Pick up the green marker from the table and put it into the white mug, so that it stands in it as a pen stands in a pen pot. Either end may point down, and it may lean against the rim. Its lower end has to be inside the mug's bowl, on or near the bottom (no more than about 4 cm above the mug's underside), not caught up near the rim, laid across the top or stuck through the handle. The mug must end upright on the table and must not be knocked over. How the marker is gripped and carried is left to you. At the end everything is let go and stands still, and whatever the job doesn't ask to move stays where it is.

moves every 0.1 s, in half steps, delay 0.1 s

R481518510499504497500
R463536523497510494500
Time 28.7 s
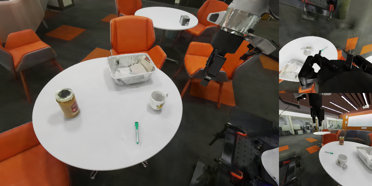C545 R557586348479596480461473412087e664483298

R443552535496514491500
R426562542492518489500
R415566545492520489500
R427552538493516492500
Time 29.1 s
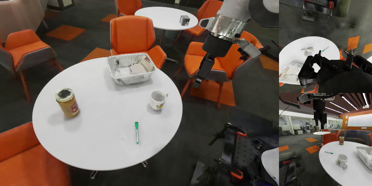C545 R553592351481596479455473415087e655482302

R426552540494518490500
R426552540494520490500
R420556543492522489500
R434546535493518492500
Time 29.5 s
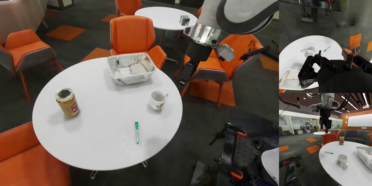C545 R543601357486596477446473420087e639482309

R431552536493518492500
R430556537494520490500
R424562541494522490500
R434550535495518493500
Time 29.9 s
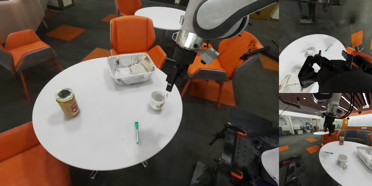C545 R537608360488596476440474425087e627484314

R432556534494520490500
R429560535492522489500
R425564535490526488500
R438552528492520489500
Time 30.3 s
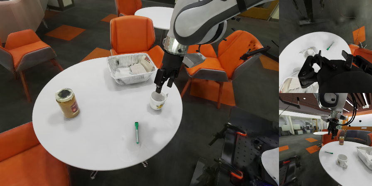C545 R529616365491596475432475431087e615489319

R438558526490522488500
R437560525489524487500
R431566527488526484500
R443552522489522487500
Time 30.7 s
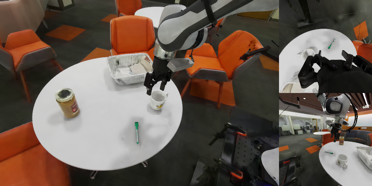C545 R521626369494596472423478440087e603498324

R442560524487524486500
R442564524486528484500
R438570526486530484500
R438580526485534481500
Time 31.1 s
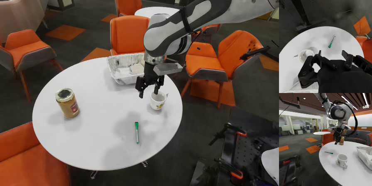C545 R515636372498595469415482450087e593507329

R439586524484536480500
R447578519485532481500
R451574515485532481500
R458566511484532483500
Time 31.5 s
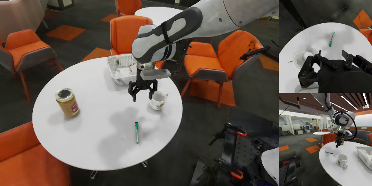C545 R509648374502593464407488465087e585520333

R462558507486530484500
R468542505488524489500
R474534502490522490500
R478526499490520490500
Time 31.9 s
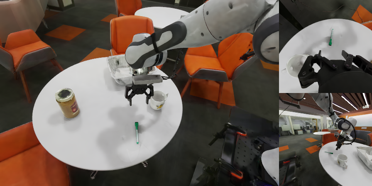C545 R506656375504591460403494476087e581529336

R481522497489520492500
R484520496490518493500
R486518497490516493500
R487516495492514494500
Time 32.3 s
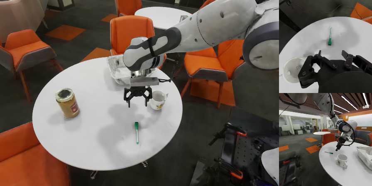C545 R506660375505590457401497483087e579534338

R487514495491514495500
R487514495491514495500
R488508496491512495500
R488502496492508498500
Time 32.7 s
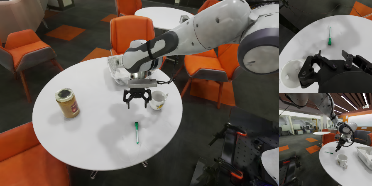C545 R505663374506590456401500488087e578537338

R488498496494506499500
R488494496494506499500
R491492495494506499500
R491494495494506499500
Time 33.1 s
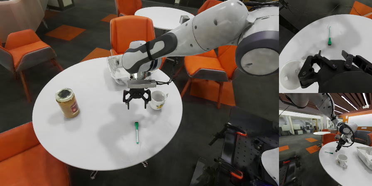C545 R505663374506589455401500488087e578538339

R493496496496504500500
R496498500
hold
hold
